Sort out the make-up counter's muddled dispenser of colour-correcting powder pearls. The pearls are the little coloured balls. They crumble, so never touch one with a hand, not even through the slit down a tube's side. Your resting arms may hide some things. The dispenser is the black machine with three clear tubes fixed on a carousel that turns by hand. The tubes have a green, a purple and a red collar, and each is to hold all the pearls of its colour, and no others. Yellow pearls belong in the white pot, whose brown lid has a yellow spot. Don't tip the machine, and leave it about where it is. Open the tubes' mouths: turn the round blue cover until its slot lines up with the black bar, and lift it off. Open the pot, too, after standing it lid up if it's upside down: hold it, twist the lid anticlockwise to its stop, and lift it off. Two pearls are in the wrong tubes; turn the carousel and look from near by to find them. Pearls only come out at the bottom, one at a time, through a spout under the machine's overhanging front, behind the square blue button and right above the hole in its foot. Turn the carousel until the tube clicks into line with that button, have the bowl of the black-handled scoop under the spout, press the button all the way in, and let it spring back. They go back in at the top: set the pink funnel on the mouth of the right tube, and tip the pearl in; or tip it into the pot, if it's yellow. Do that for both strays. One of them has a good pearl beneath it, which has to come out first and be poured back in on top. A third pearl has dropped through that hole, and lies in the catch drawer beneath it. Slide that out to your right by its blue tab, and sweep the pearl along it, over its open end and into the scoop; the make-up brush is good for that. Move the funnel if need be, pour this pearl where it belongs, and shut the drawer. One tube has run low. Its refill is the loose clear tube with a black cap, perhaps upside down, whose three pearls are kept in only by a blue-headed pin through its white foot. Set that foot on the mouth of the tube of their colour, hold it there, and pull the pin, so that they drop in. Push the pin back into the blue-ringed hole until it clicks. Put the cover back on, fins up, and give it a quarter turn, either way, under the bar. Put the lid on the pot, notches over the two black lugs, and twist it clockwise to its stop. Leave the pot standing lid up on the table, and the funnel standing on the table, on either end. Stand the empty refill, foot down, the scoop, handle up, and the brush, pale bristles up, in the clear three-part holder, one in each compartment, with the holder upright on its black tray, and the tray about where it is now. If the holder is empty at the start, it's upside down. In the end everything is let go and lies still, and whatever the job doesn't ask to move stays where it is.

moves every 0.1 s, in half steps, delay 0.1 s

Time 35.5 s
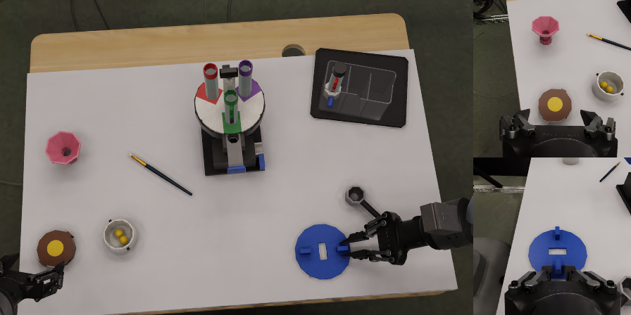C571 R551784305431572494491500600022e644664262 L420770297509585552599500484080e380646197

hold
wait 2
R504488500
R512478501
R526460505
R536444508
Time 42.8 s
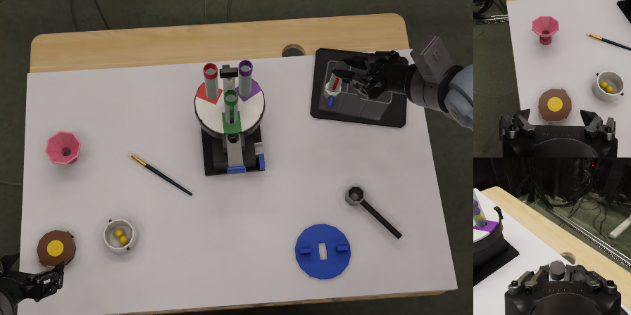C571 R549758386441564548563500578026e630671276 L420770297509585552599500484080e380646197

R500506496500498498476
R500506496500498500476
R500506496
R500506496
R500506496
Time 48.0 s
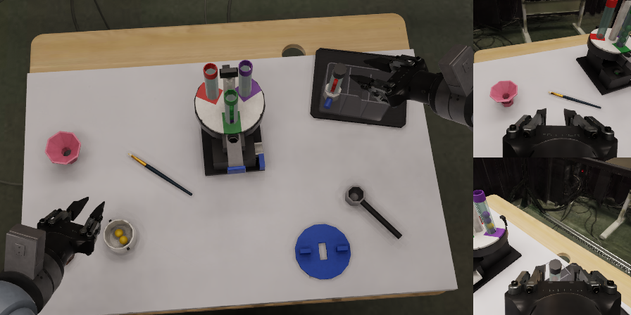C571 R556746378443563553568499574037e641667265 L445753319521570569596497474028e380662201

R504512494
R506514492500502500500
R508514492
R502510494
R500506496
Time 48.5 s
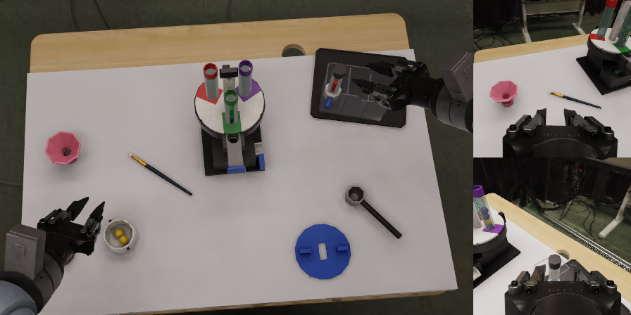C571 R557748378444563554568498573037e641667264 L445753319521570569596497474028e380662201

R498504498
R500504498
R500504498
R500504498
R500504498
R500504498
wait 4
R494506504
R489510509
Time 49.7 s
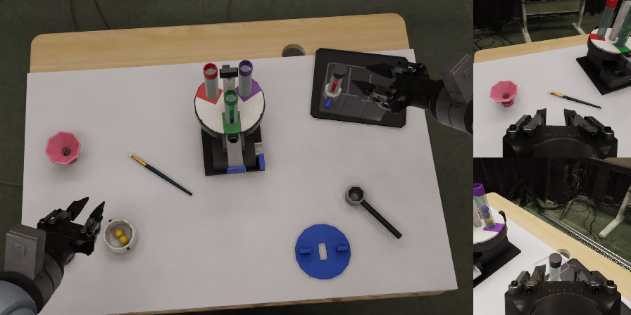C571 R557749377444563554568499573037e641667265 L445753319521570569596497474028e380662201

R481520517
R479524521
R485518515
R491514514
R491512514498500500500
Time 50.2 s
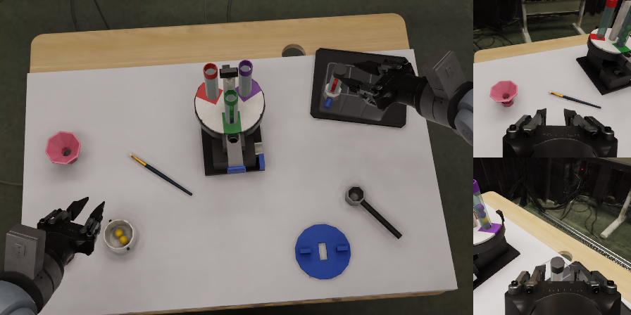C571 R553753381444563554568499573037e637670269 L445753319521570569596497474028e380662201

R487514511
R491510510
R494510508
R496506504
R496506504
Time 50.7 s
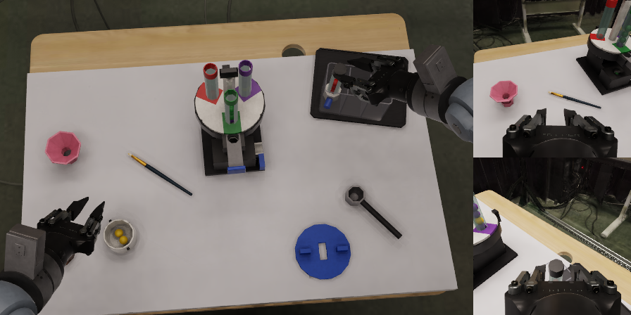C571 R550756384444563553568499573037e634672272 L445753319521570569596497474028e380662201

R494506506
R492508506
R494506504
R498502502498500498463
R498500502498500498463
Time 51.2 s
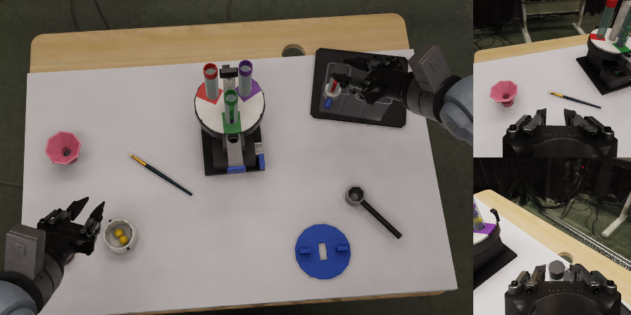C571 R549758385444564553568499573031e632672273 L445753319521570569596497474028e380662201

R498498502500500500475
R500498502500500500476
R500496502500500500476
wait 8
R500488500 L510494509502502500500
R500476498 L517488517506502498500
R500464498 L532476532510504497500
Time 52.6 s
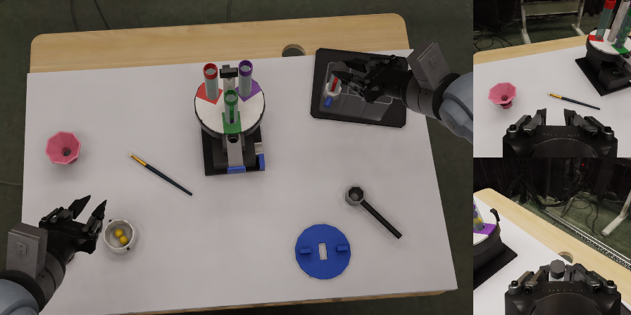C571 R549756385444565552568499573026e632672274 L446752320522569570596497473028e380664202

R498458500 L542470540512504497500
R496460500 L538472538510504497500
R496454498 L538474536510504497500
R498448496 L540470542512504497500
R498440500 L544468542512506497500
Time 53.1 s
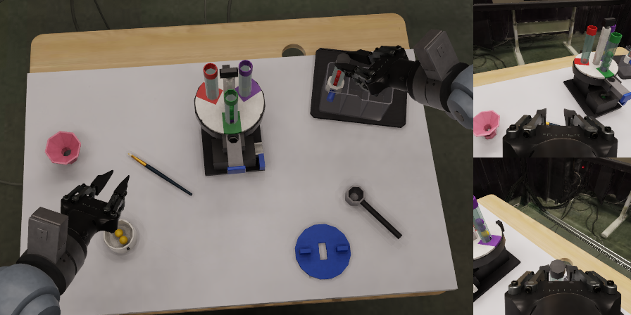C571 R549747384444565552568500573026e635668272 L458745329527560575595497468028e381673205

R496462500e509498490 L523482527508504498500
R496462498e509498490 L525482527508502496500
R498456492 L536476538512504497500
R498440496 L546468544512506497500
R494460500 L525484527506502498500e515538513
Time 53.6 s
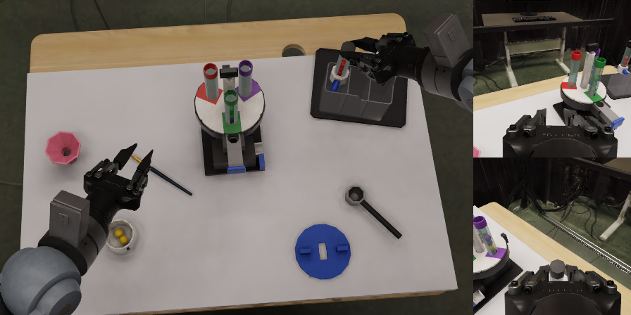C571 R549735384445565552568499573026e637665270 L468738339532551580593498464028e384683211

R485462489502502502490 L525484527508502496500e517540511
R475452477 L536480534510504497500
R465434472502502500490 L544472542512504497500
R477458483 L525482527508502498500
R475462481502500500490e504474498 L523488523506504498500
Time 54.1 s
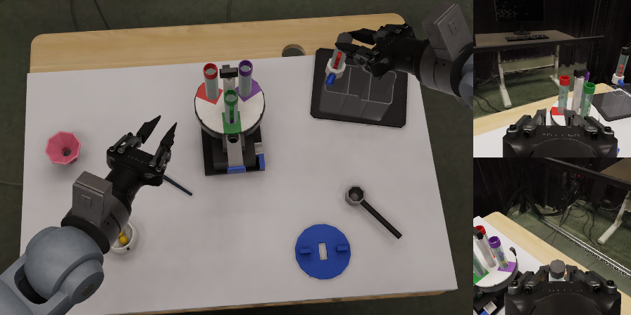C571 R544723380445564554570499572026e639661268 L477731347536542583592499461028e389693217

R473454475500504500490e504468498 L530482532508504496500
R464438470500504500490 L538476536510504497500
R475462477 L523488523506502498500
R475460479 L511494515502502498500
R473450475502504500490 L507496512502502500500
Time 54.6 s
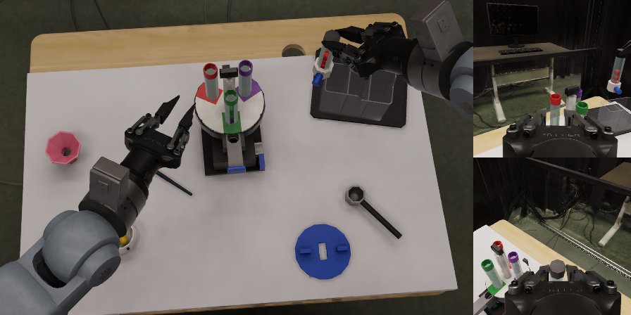C571 R538712375447565555572500569026e640656268 L485726354540536585591499458028e393699222

R461436472504504500490e498462502 L509494513504502500500
R473460479e498456502 L508500508
R475460481502502500490 L502504504
R473454475 L498504500
R460440468500502500490 L498504500
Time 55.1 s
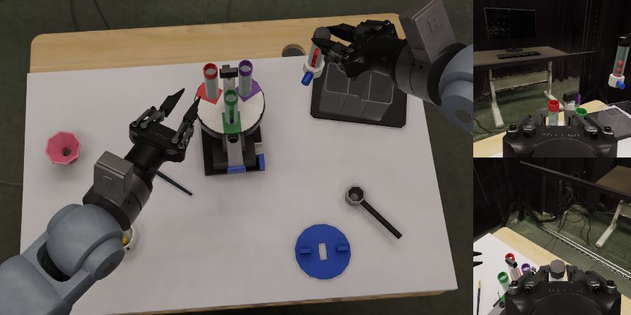C571 R532701369449564558575500566026e640649268 L486724356541534585590500457028e394700224

R473460481e492462506 L498504500
R465464484502502500490e485454511 L498504500
R459462484 L498504500
R455462482502502500490 L498504500
R450478493502504500490 L498504500
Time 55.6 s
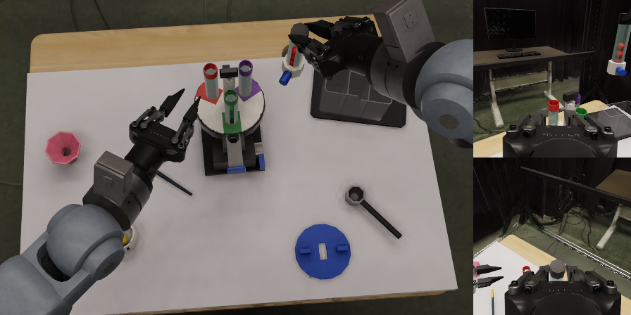C571 R523690364451564559577500564026e636641272 L486724356541534585590500457028e394700224

R436486501502506500490e452458540
R446490501e458452528
R457504514502504498490
R451518523500506498490
R437524519
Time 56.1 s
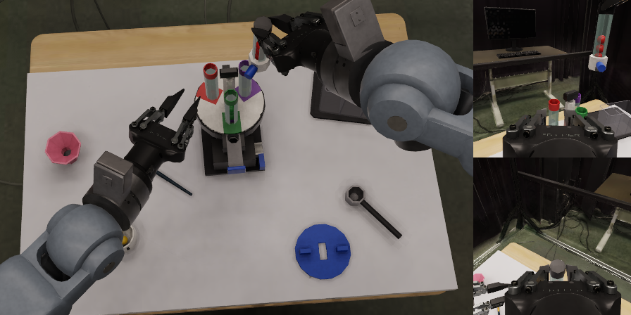C571 R509688365453563562580500560026e625634280 L486725356541534585590500457028e394700224

R443526523500506500490
R447528523500506500490e442490535
R453526520500504500490e446488527
R467516520
R481510513
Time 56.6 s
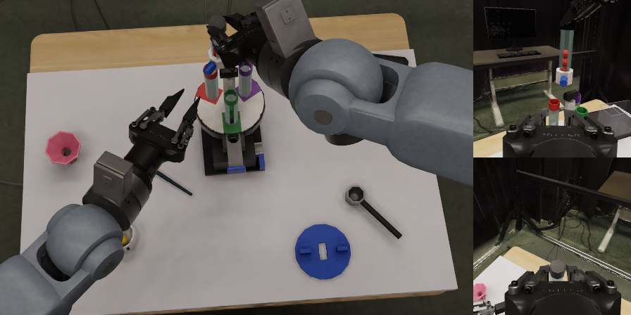C571 R494693370455563563581500558026e611633289 L486725356541534585590500457028e394700224

R492518508
R496524506
R496526504e486496505
R496520504500502500490e488492505
R498510504
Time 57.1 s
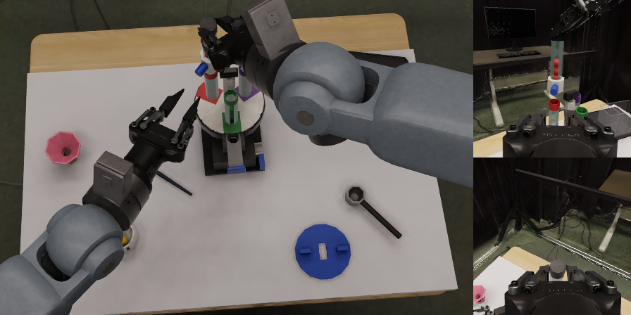C571 R491698371456564563582500557026e608634291 L486725356541534585590500457028e394700224

R500510502
R502514502
R502516502
R500514502
R500512502
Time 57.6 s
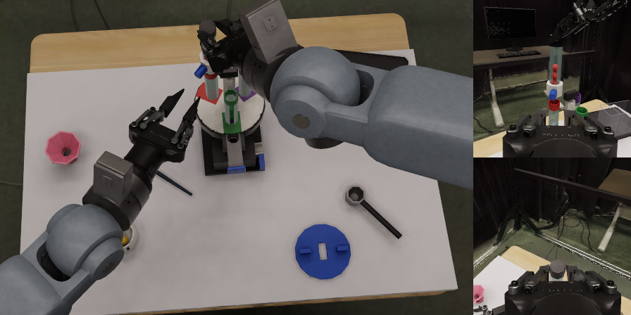C571 R491700371456563564582500557026e607634292 L486725356541534585590500457028e394700224

R500508500
hold
hold
hold
R500506500
R500510500
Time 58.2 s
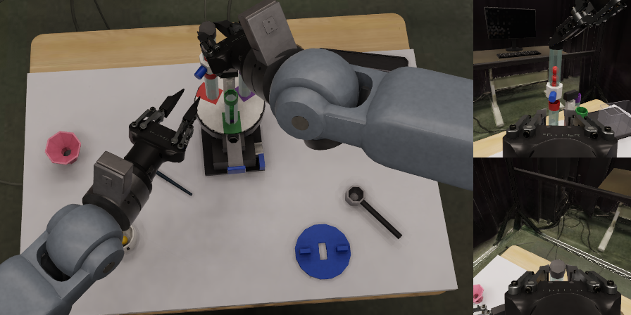C571 R491701371456563564582500557026e607634292 L486725356541534585590500457028e394700224

R500512500
R498510500
R498512500
R500512500
R502510500
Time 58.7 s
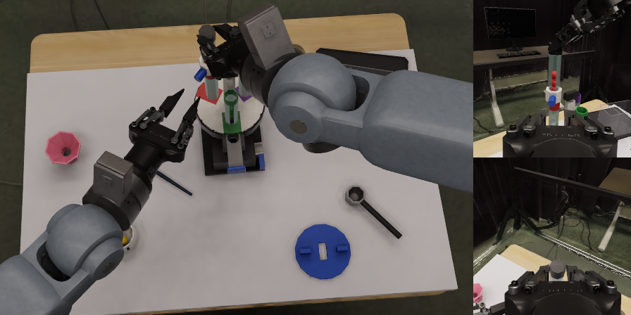C571 R491704371456563564582500557026e606635292 L486725356541534585590500457028e394700224

R502508498
R502508498
R502508498
R502504498
hold
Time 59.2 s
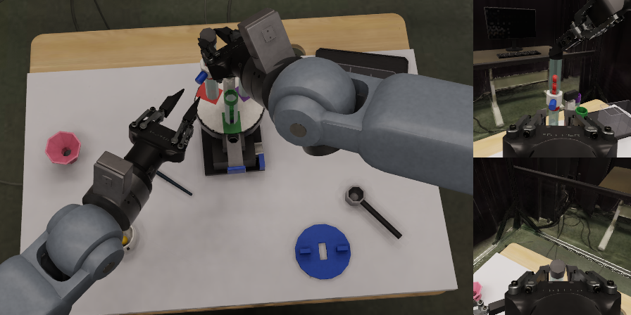C571 R491706371456563564582500557026e606636292 L486725356541534585590500457028e394700224

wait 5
L503504512500508500500
L505510524500518500500
L500510534502512500500
L500510532502504500500
L511508521
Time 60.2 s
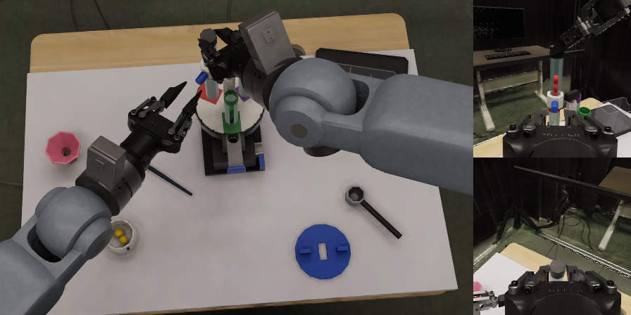C571 R491706371456563564582500557026e606636292 L487727360548534581586500449028e395699227

L507504518500504500500
L507502512
L503502512
L507504510
L509502511
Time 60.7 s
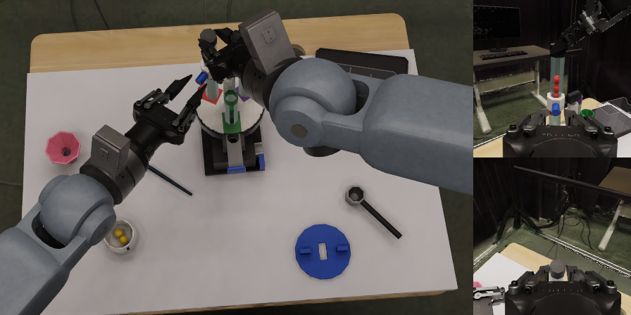C571 R491706371456563564582500557026e606636292 L489728363550534580585500447028e397700230

L507502510
L508502508
L504500504500500500472
L502498502500500500472
L502498500500500500483
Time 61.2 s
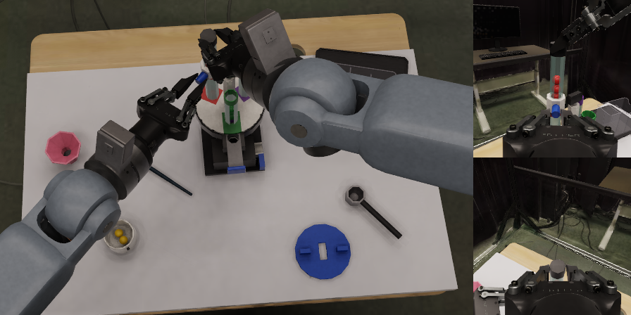C571 R491706371456563564582500557026e606636292 L490729365550534580585500447014e398701232

L502498502502500500488
L502498502502500500488
L502498500500500500488
hold
hold
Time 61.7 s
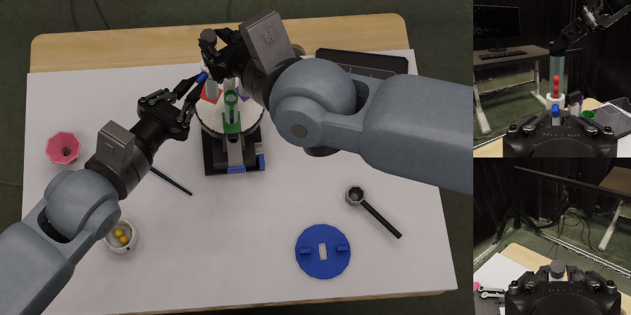C571 R491706371456563564582500557026e606636292 L490729365550534580585501447012e398701232

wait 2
L498498496
L495498490
L491498485
L491498487
L493498490
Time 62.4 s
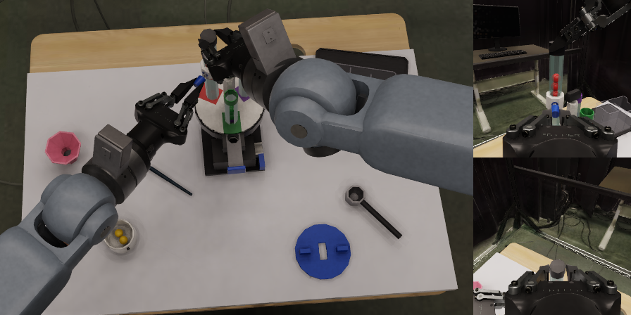C571 R491706371456563564582500557026e606636292 L489729363550534580585500447012e397701230

L494500492
L494500492
L493498490
L493498490
L496498494
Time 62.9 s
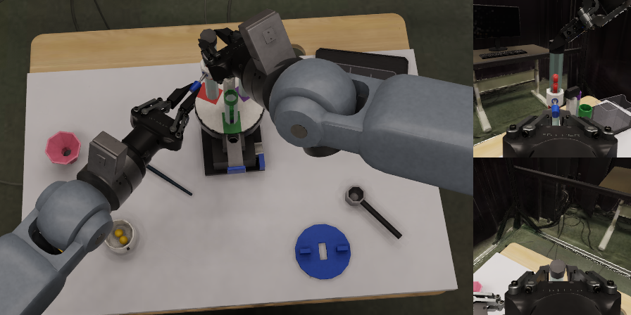C571 R491706371456563564582500557026e606636292 L488729361550534580585501447012e395699228

hold
hold
hold
hold
hold
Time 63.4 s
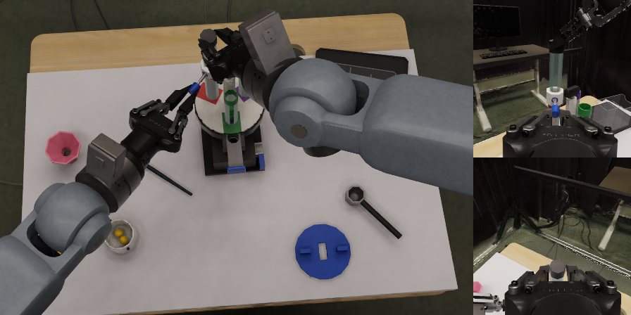C571 R491706371456563564582500557026e606636292 L487729360550534580585501447012e395699228

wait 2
L502500506
L505500510
L505500510
L506500508
L505500510
L507500512
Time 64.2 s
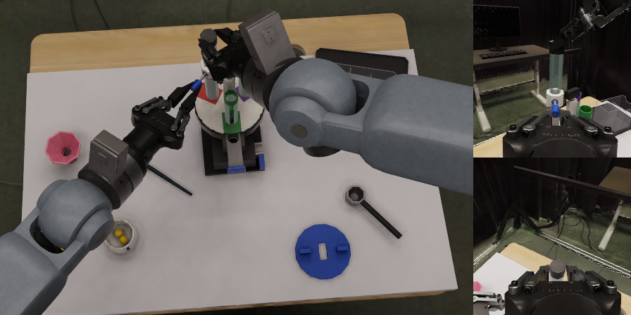C571 R491706371456563564582500557026e606636292 L488729362550534580585500447012e396700229

L507500512
L507500512
L507500512
L507500512
L507500512
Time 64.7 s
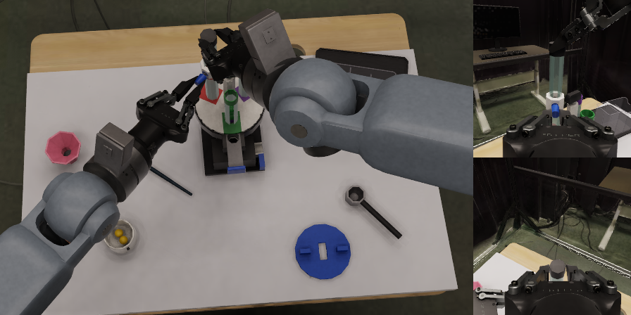C571 R491706371456563564582500557026e606636292 L490729364550534580585500447012e397701231

L506500508
L500500500
L500500500
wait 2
L500500500500500500516
L500500500500500500516
L500500500500500500514
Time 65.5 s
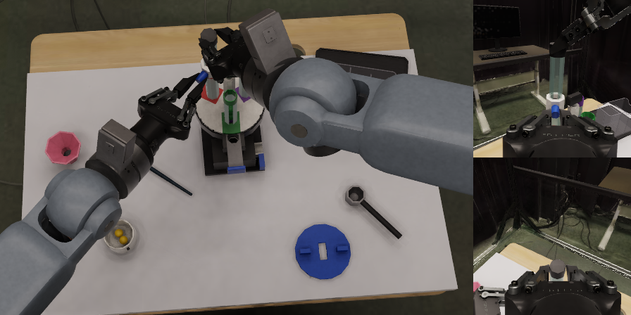C571 R491706371456563564582500557026e606636292 L490729365550534580585500447018e398702232

L500502500500500500505
hold
hold
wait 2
L496500494
L493496488
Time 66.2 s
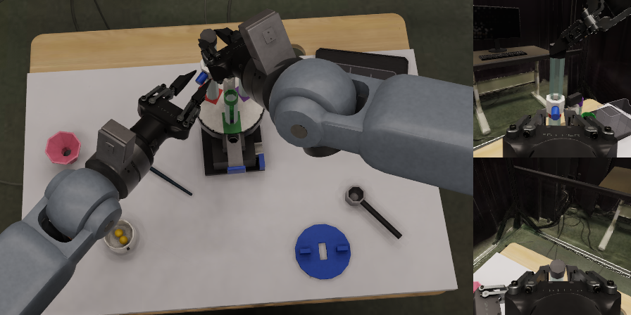C571 R491706371456563564582500557026e606636292 L490729365550534580585500447028e398701232

L489492481
L491490481
L493492484
L495492486
L495494488
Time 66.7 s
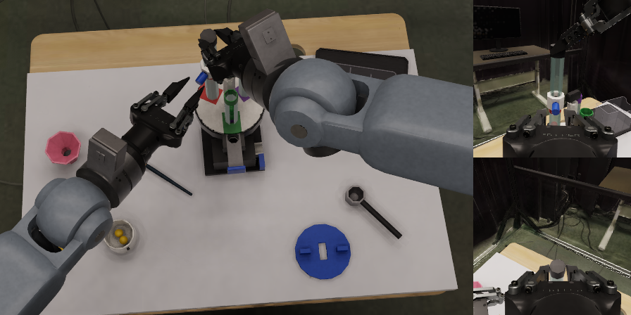C571 R491706371456563564582500557026e606636292 L488727361550534580585501447028e395699229

L496494492
L496494492
L497494490
L495496490
L498496494
